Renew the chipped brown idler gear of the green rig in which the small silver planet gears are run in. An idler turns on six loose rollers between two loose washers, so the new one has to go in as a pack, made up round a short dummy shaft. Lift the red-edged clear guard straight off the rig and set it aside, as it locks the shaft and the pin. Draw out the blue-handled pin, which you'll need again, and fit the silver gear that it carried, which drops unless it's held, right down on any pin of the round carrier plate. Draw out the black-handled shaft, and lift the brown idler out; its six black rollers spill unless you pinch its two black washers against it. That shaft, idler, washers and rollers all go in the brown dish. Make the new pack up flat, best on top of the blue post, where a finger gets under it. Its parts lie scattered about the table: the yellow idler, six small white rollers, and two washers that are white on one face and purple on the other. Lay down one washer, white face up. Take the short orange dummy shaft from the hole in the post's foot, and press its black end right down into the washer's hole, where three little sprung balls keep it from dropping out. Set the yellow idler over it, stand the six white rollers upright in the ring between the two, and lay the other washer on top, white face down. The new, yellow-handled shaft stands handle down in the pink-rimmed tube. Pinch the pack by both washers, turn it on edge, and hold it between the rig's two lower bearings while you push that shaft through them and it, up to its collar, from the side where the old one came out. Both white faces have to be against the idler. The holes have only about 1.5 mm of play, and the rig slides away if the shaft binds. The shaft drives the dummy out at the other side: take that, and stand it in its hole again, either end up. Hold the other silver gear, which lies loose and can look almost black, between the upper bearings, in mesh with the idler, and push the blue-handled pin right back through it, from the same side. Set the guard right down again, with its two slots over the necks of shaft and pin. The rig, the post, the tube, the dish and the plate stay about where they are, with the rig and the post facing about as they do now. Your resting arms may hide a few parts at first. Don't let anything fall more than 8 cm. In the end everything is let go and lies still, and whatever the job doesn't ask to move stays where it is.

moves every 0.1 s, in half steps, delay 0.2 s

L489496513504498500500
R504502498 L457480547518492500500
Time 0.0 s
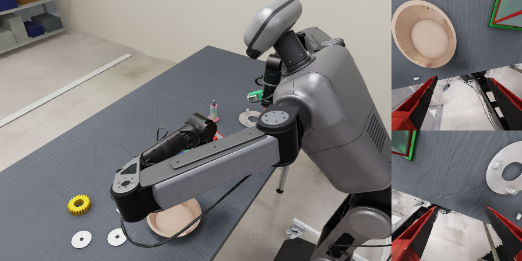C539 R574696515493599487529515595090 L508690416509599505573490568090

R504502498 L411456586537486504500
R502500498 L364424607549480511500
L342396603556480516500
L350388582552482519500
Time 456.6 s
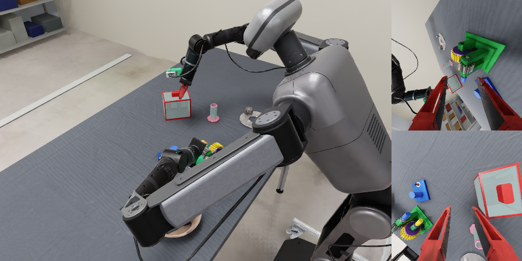C539 R483684543465593487502515599039 L503695462535555576456581462051

R497502492
R497502492
R497502492
R497502492
R499500494
hold
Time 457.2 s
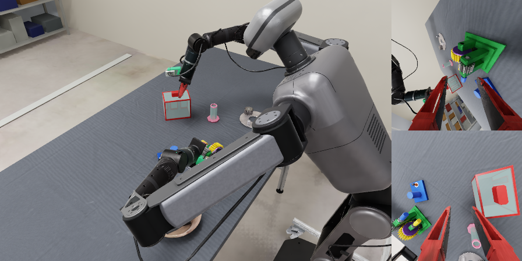C539 R482684543465593487502515599039 L503695462535555576456581462051

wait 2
R497502506502498500500
R490506523506492499500
R481512546510490497500
R476516563512488495500
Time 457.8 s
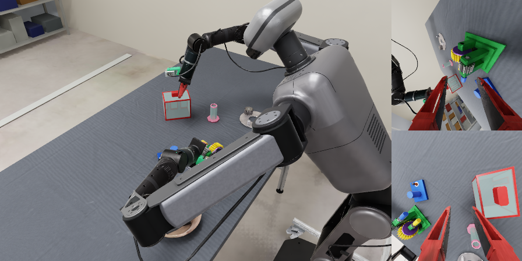C539 R482684543466593487500514599039 L503695462535555576456581462051

R477518569513484493500
R481518568513484493500
R486516558509486493500
R493516545505490493500
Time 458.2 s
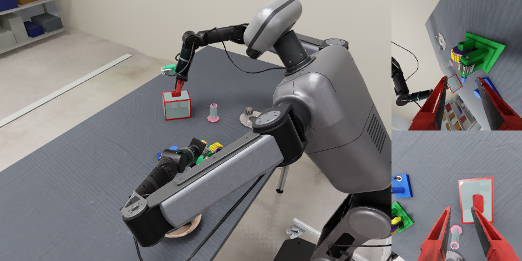C539 R478686557470595492488504599039 L503695462535555576456581462051

R497512526504494496500
R499508508
R502506498
R502506498
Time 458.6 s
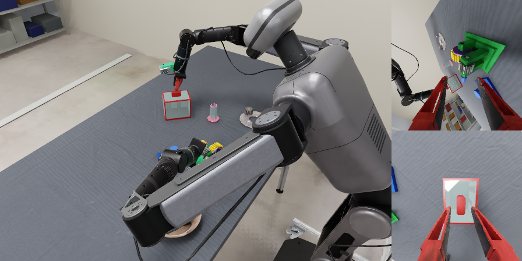C539 R476688565474596495481500598039 L503695462535555576456581462051

R502506500
R502506500
R502506498
R502504498
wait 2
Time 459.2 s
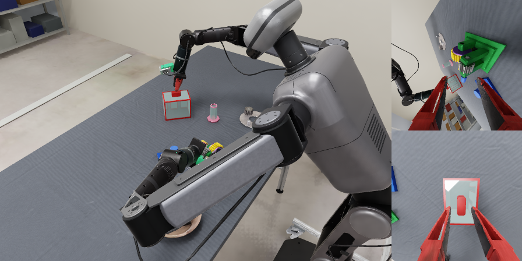C539 R476688565474596494481501598039 L503695462535555576456581462051

hold
R498520502
R497554506
R496568502502502500500
R500544498
R498510496
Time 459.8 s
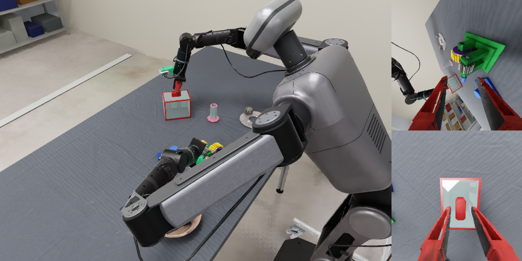C539 R476697566475597495481500598039 L503695462535555576456581462051

R496498500
R494496503
R496496502
R496496502
R496496502
hold
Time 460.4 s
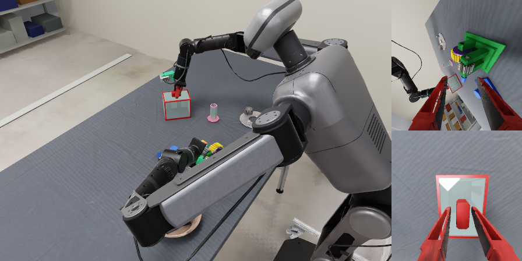C539 R476698565475597495481500598039 L503695462535555576456581462051

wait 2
R500500500500500500460
R500500500500500500460
R500500500500500500475
R500500500500500500480
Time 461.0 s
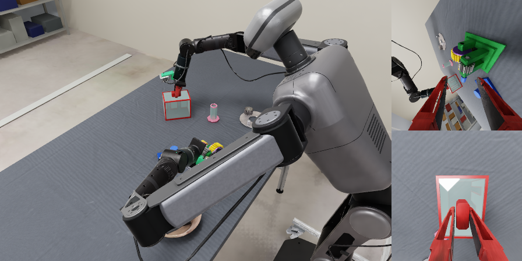C539 R476698565475597495481500598022 L503695462535555576456581462051

R500500500500500500480
R500500500500500500480
R502488500
R502476500
R502466502
R498454502498500500490
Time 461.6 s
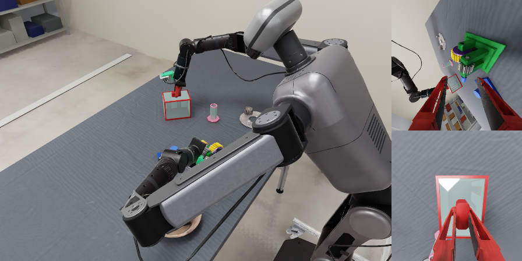C539 R476698565475597495482500598020 L503695462535555576456581462051

R495454509
R491460513503502506490
R491470513503502506490
R493476513
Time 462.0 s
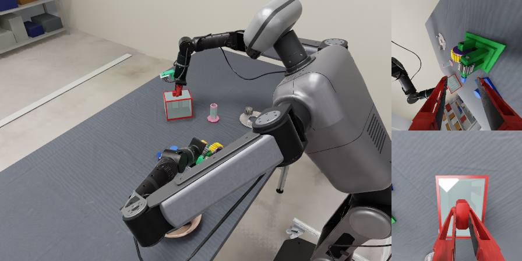C539 R477696563477597493481502598020 L503695462535555576456581462051

R491476513
R491476511
R493480509
R497486506
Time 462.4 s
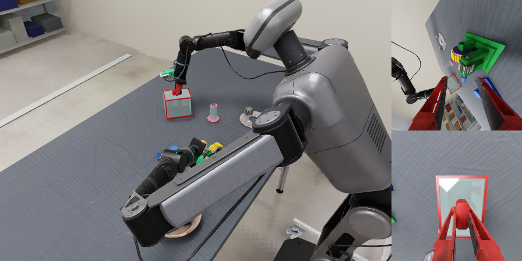C539 R477694564476597494481502598020 L503695462535555576456581462051

R500496504
hold
hold
hold
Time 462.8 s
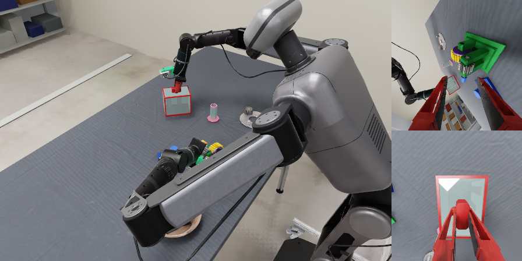C539 R477692565475597494482501598020 L503695462535555576456581462051

L484500480496496500500
L451502435490484505500
L423502398487474509500
L429504401489476509500
L460502442492486505500
L488502479496494500500
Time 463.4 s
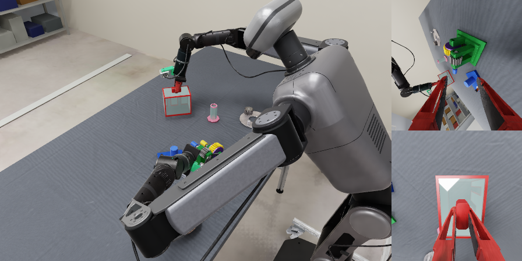C539 R477692565475597494482501598020 L495695450526560576457578454051

hold
hold
hold
R497496490
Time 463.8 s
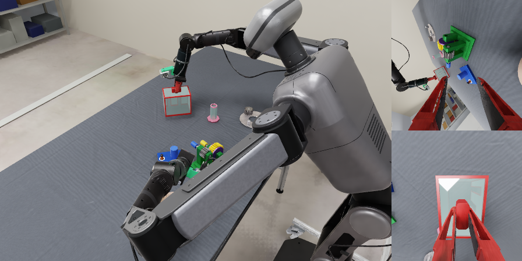C539 R477692565475597494482501598020 L491695445522562576458576450051

R493488469498496502490
R487474437496492502490
R484460407496488504490
R489450380494484505490
R499446361494480505490
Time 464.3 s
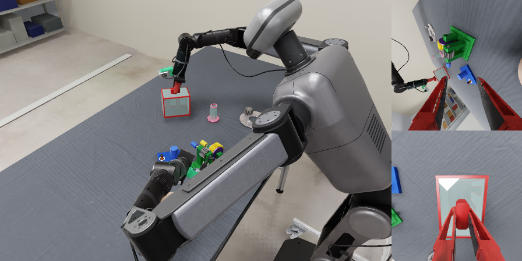C539 R475688555473596491480503598020 L491695445522562576458576450051

R516446349494480503490
R534448344496478502490
R552450346496476500490
R567456356498476500490
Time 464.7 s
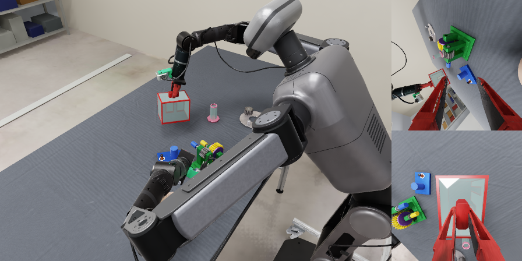C539 R477677527472595484469507595020 L491695445522562576458576450051

R579464371500478500490
R585472386500478500490
R583480409502480498490
R573486430502484498490
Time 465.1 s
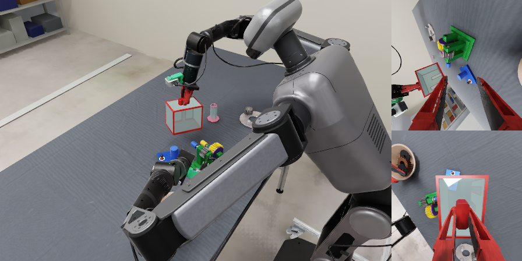C539 R490670503474594479458509590020 L491695445522562576458576450051

R559492450502488498490
R537498470502494500490
R517504486
R502506496
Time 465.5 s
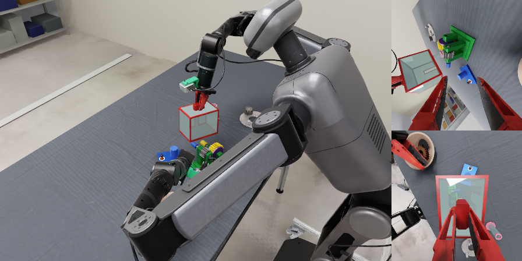C539 R503666491477595477450509586020 L491695445522562576458576450051

R498506498
R500506498
R500506498
R500506498
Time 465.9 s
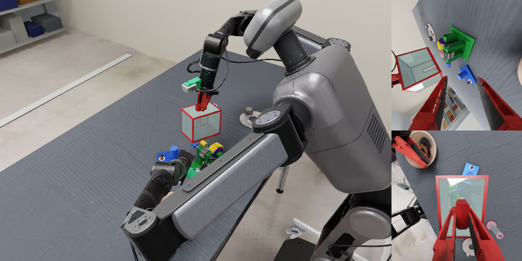C539 R504666490477595478449508586020 L491695445522562576458576450051

R500506496
R502504496
R502504498
hold
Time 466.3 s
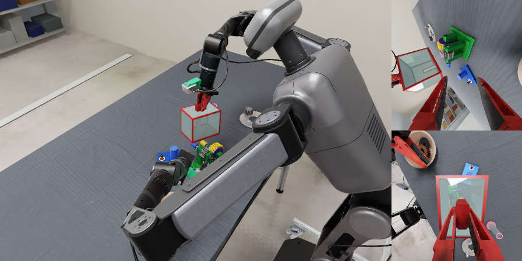C539 R504666489477595478449508586020 L491695445522562576458576450051

hold
R521500470506490499490
R560502417516470498490
R576500399518462500490
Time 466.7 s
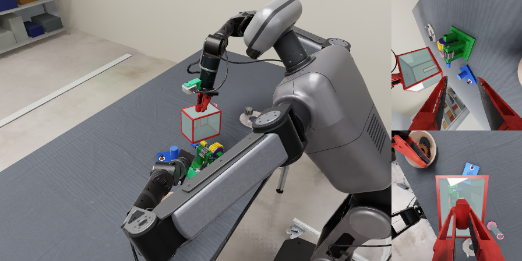C539 R504667489477595479449507586020 L491695445522562576458576450051

R547498431510474501490
R512496483504490502490
R493496511
R493496509
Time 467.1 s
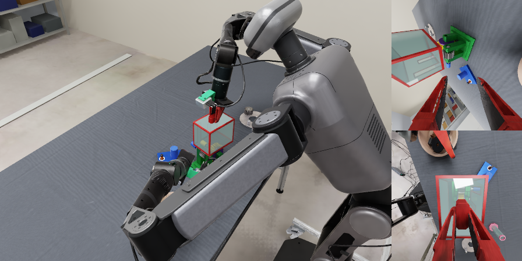C539 R515668474482597482434502575020 L491695445522562576458576450051

R495496507
R497496506
R497498506
R498500504
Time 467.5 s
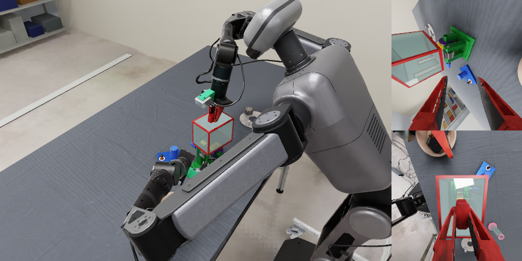C539 R515667475481597483435501576020 L491695445522562576458576450051

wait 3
R500502502
R500506504
R500510504
R502512502
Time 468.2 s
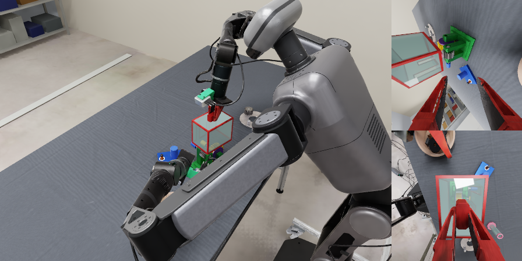C539 R514667476480597483435500576020 L491695445522562576458576450051

R502512500
R502510500
R502510498
R502510498
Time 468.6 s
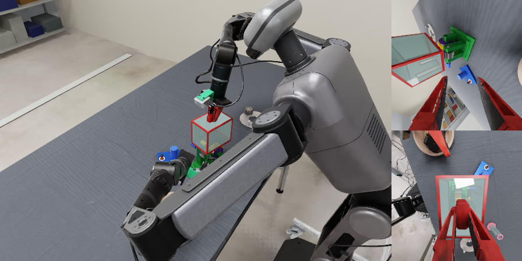C539 R514669477481597483435500576020 L491695445522562576458576450051

R502510498
R502510498
R502510498
R502510498
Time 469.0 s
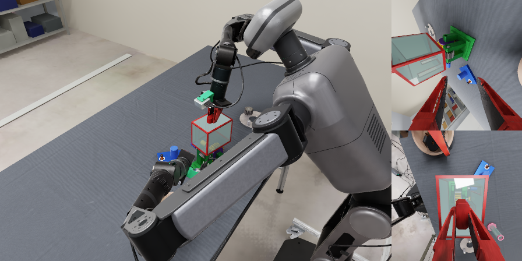C539 R514670477480597483435500576020 L491695445522562576458576450051

R502508498
R502508498
R502508498
R502508498
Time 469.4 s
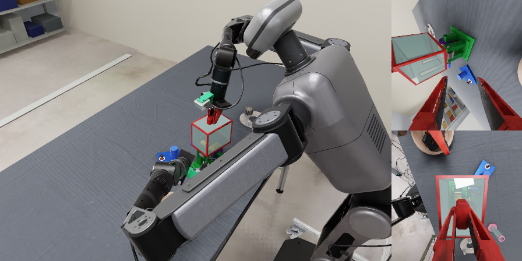C539 R514671477481597483435500576020 L491695445522562576458576450051

R504508498
R502506498
R504506498
R504504498
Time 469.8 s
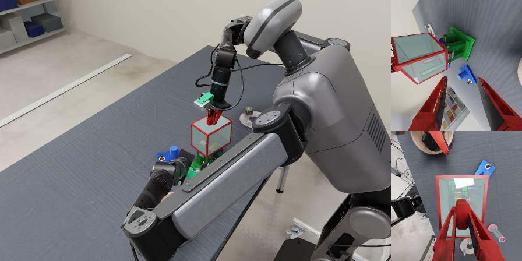C539 R514672477481597483435500576020 L491695445522562576458576450051

R504504498
R502502498
R502502498
R502502498
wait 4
R502502496
R502504496
R502506496
R500510498
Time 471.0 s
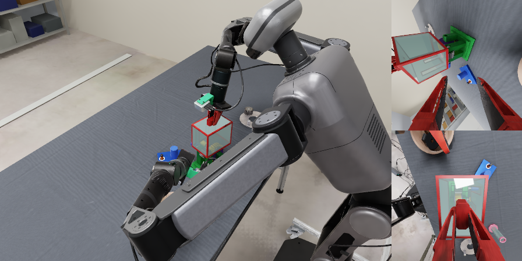C539 R514673476481597483435501576020 L491695445522562576458576450051

R500510498
R500510496
R500508498
R500506498
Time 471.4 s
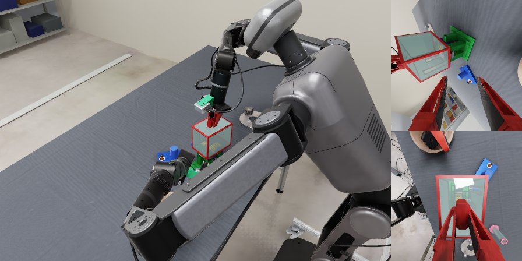C539 R514674476481597483435501576020 L491695445522562576458576450051

R500506498
R500506498
R500506498
R498506498
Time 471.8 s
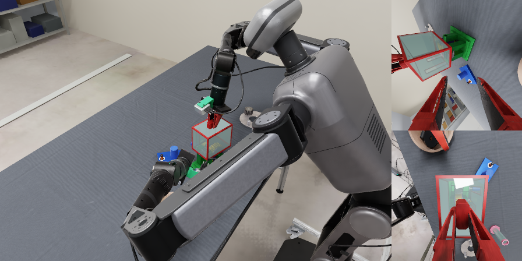C539 R514676476481597483435501576020 L491695445522562576458576450051

R498504498
R500504498
R498506500
R498506500
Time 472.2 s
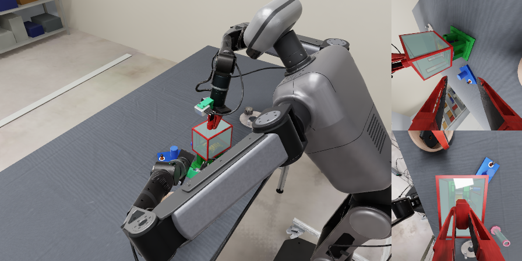C539 R514677476481597483435501576020 L491695445522562576458576450051

R498506500
R498506500
R498506500
R498506500
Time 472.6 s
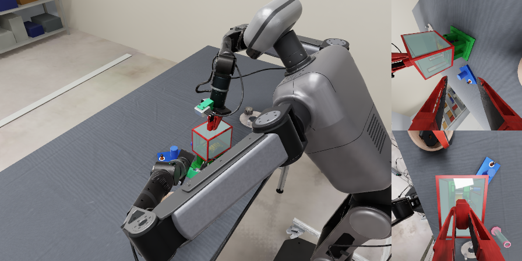C539 R514678476481597483435501576020 L491695445522562576458576450051

R496504500
hold
hold
hold
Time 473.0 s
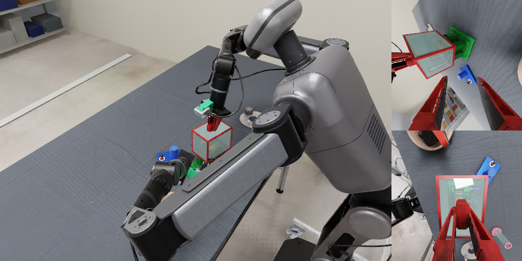C539 R514679476481597483435501576020 L491695445522562576458576450051

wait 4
R502500498
R504502496
R504504496
R504506496
R504508496
R504510498
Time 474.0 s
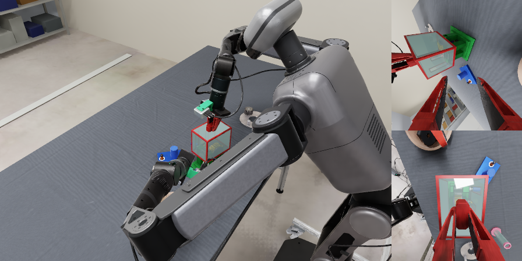C539 R514679476481597483435500576020 L491695445522562576458576450051

R504512498
R502512498
R500520500
R502524500
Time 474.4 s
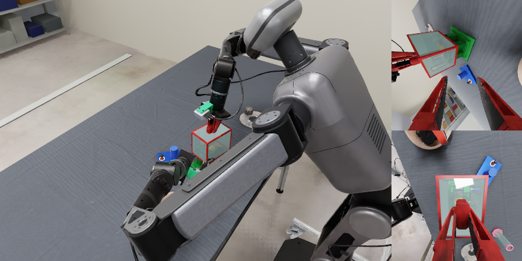C539 R514682476481597483435500576020 L491695445522562576458576450051

R504526500
R502524502
R500522502
R502520502
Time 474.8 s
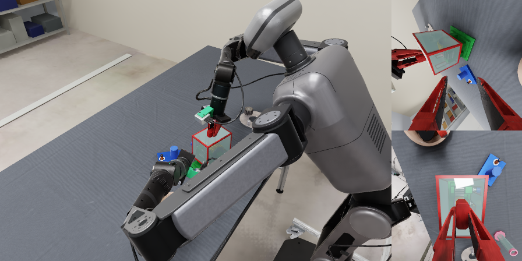C539 R514686476481597483435500576020 L491695445522562576458576450051

R502518502
R502516502
R500514502
R500512502
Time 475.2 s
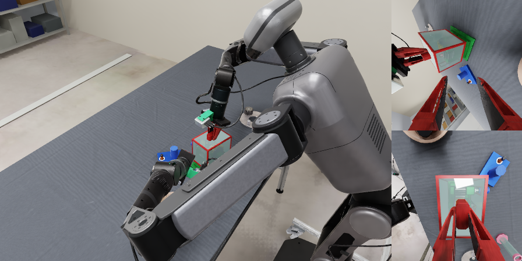C539 R514689476481597483435500576020 L491695445522562576458576450051

R500510502
R502510502
R502510502
R502510502
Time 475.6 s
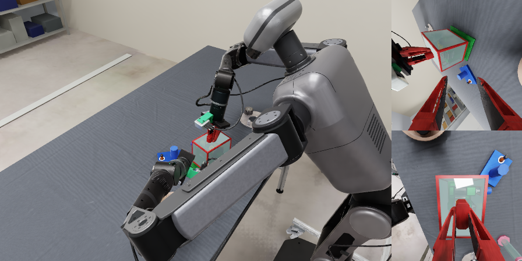C539 R514692476481597483435500576020 L491695445522562576458576450051

R500508502
R500506502
R502506502
R502506502
